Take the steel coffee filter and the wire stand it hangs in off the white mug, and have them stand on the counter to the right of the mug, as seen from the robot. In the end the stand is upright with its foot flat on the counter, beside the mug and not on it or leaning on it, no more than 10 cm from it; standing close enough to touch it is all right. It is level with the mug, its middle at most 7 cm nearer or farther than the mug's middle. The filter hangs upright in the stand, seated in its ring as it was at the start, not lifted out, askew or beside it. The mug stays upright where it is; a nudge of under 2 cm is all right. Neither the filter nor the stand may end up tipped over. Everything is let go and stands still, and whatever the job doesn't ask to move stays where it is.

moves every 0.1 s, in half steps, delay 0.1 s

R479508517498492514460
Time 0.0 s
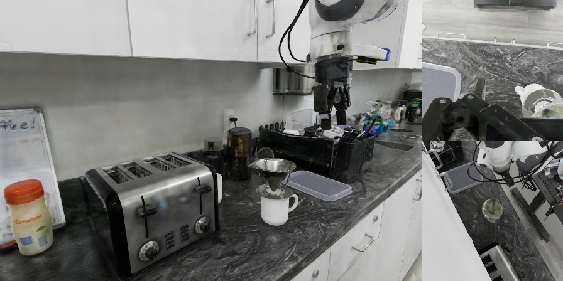C514 R577532393509599489425499434088e627423302

R460518532496484526460
R444526548494476538460
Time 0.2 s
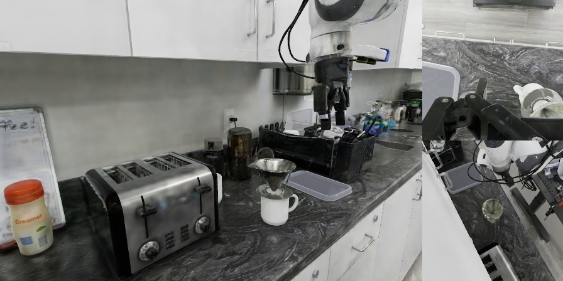C514 R576533393506599488426497433080e627423303

R438530559491472541466
R433530566491472543476
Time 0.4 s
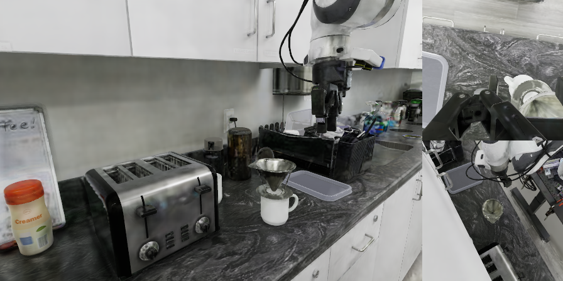C514 R572535395497599487431489429060e626424305

R428530571493470543486
R446522558497478530500
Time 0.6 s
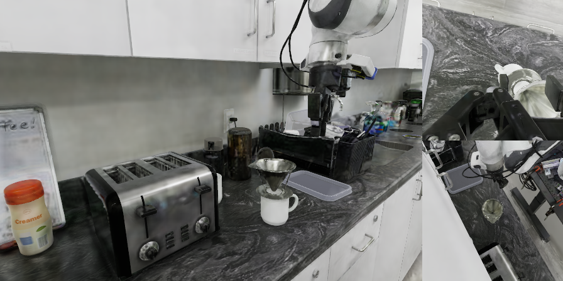C514 R566537400484597482439477424040e623424311

R449520555498480526500
R452516549498480526500
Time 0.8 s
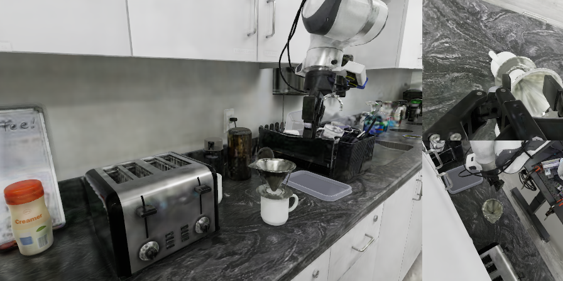C514 R563539403479596480445472422040e620425315

R452512547498480528500
R467508539499486520500
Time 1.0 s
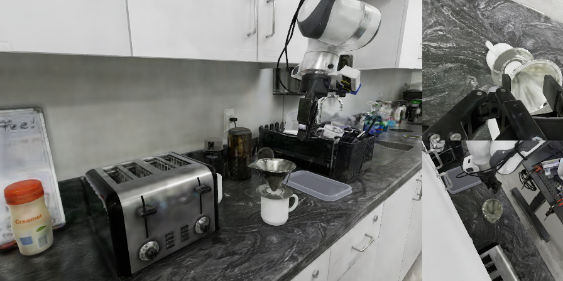C514 R559541405473594479450468419040e618427318

R474508536497488516500
R477504531497488516500
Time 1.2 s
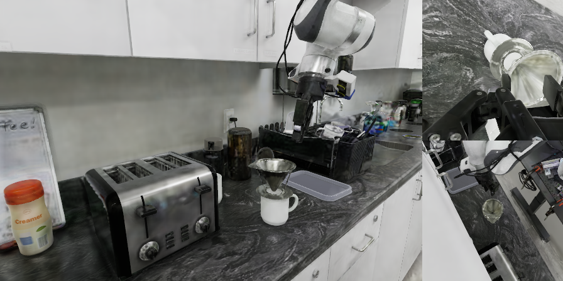C514 R558542407470593478454466418040e616428321

R475502526495488515500
R480500523495490515500
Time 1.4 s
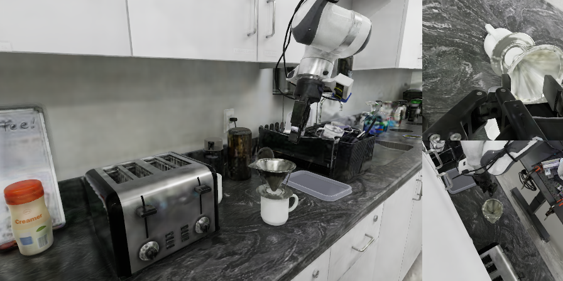C514 R556543409468592478457465417040e615428323

R482500521496490514500
R483498520496490514500
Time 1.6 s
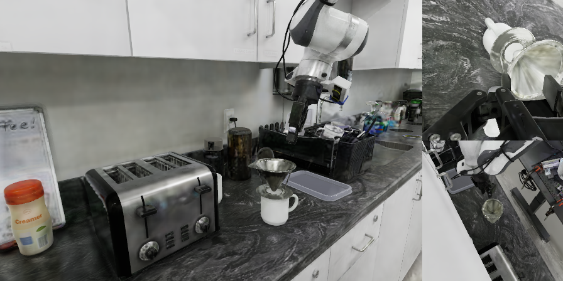C514 R555543410466591477459463417040e614429324

R481498519494490513500
R483498518494492511500
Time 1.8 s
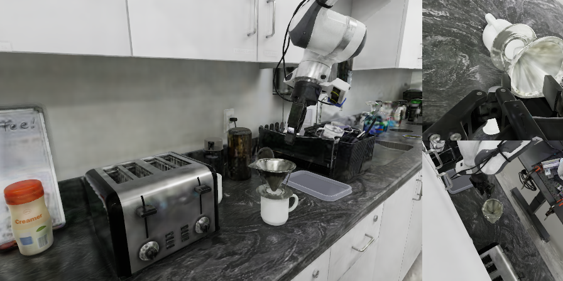C514 R554544411464590476461462416040e613430325

R488496514497494508500
R492494511497494506500
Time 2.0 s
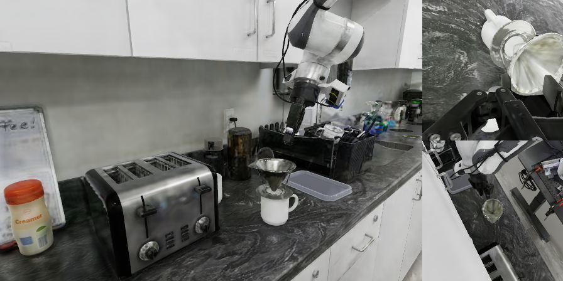C514 R553544412463589475463461416040e613430327

R493492507497496506500
R493490505497496506500
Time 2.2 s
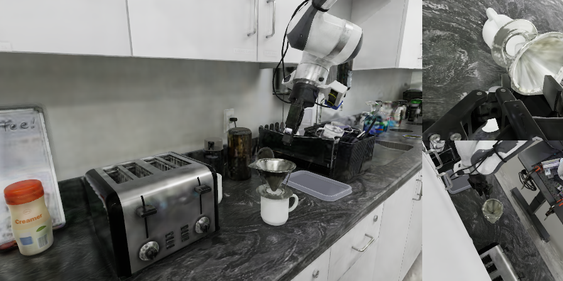C514 R553544412462589475464461416040e612431327

R495490503497496504500
R497494504
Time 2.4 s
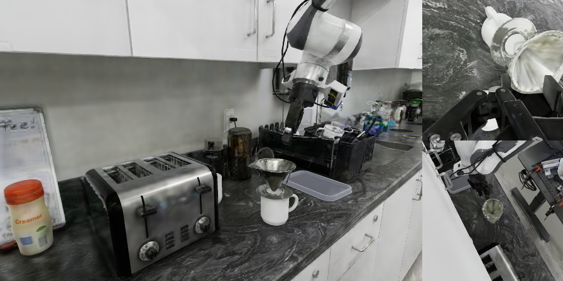C514 R552544412462589474465460416040e612431328

R497496504
hold
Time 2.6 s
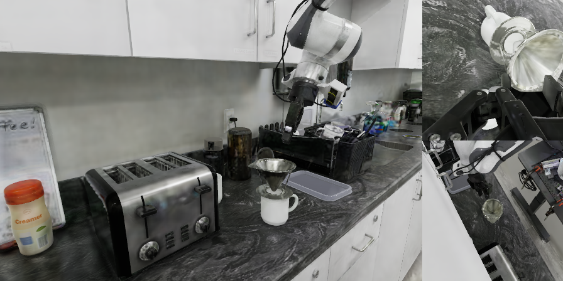C514 R552543412461588473465459415040e612431328

hold
hold
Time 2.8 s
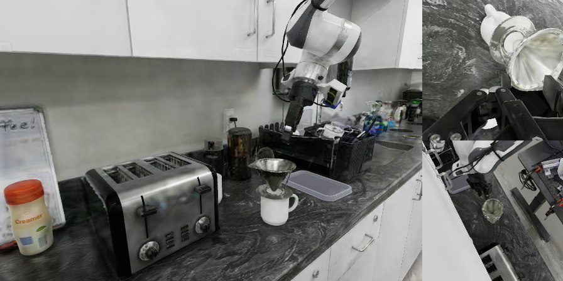C514 R552543413461588473466459415040e612431328

hold
hold
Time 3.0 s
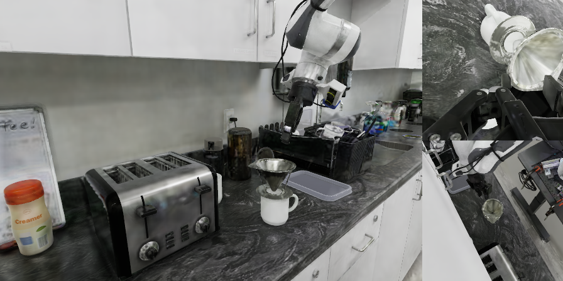C514 R552543413461588473466459415040e612431329

hold
R490524496500496500500
R483548495500492500500
R473572494500488500500
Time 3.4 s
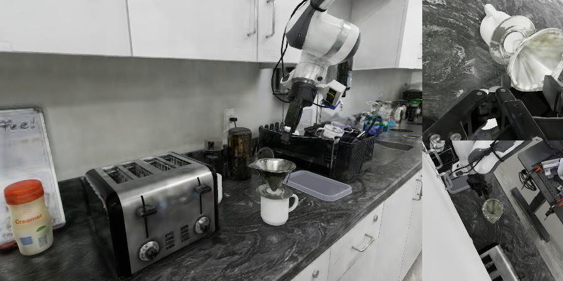C514 R552544412461588472467459415040e612432329

R470586495500486500500
R468588497502490498500
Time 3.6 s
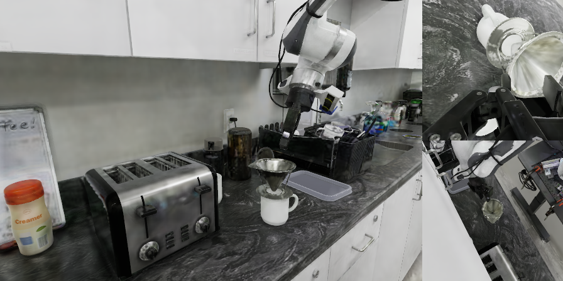C514 R550548410462587469470457415040e610433331

R470580499504496499500
R477556502506498499500
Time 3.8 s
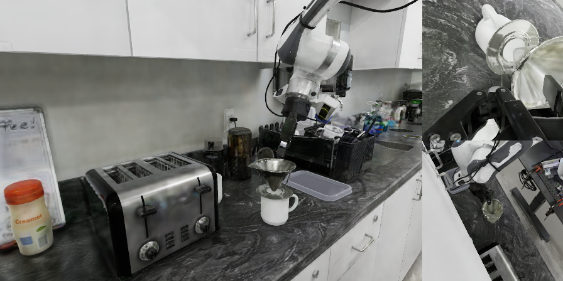C514 R548555409463587467473456414040e607435334

R483538505506500499500
R487524506508502499500
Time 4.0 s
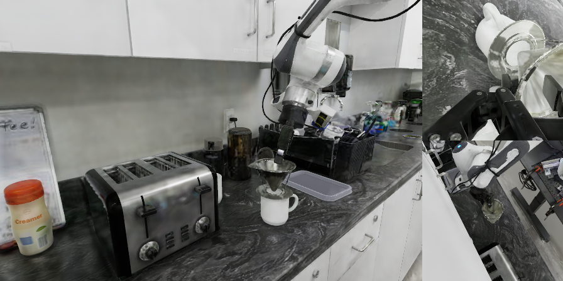C514 R546560408464587466474456414040e606437336

R491516507508502499500
R493514507508502499500
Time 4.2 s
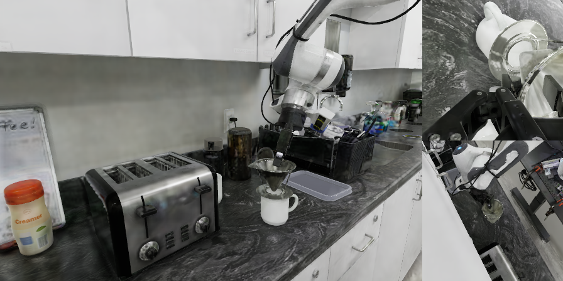C514 R545561408463587467474456414040e605437337

R495512505506502499460
R497512506506502499460
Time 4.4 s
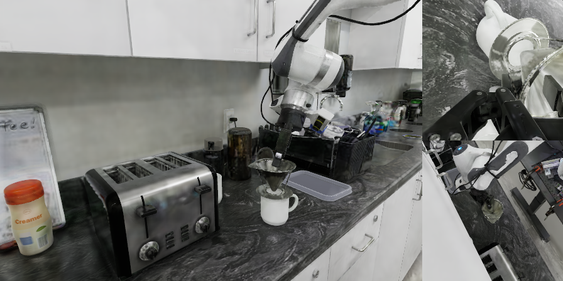C514 R545561408463587467474456414039e605437337

R497510506506502499463
R497510506506502499473
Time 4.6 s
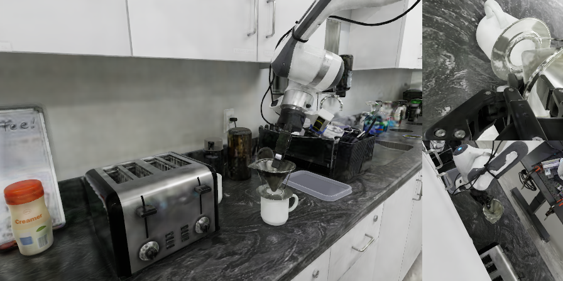C514 R545562408463587467474456414017e605437337

R497508506507502497483
R497508504507502497488
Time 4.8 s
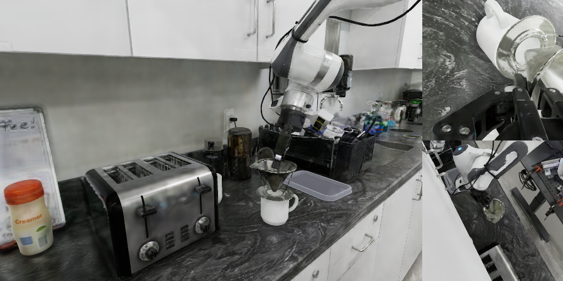C514 R545562408463587467474456414013e605437337

R499508504507502497488
R500508500504502499488
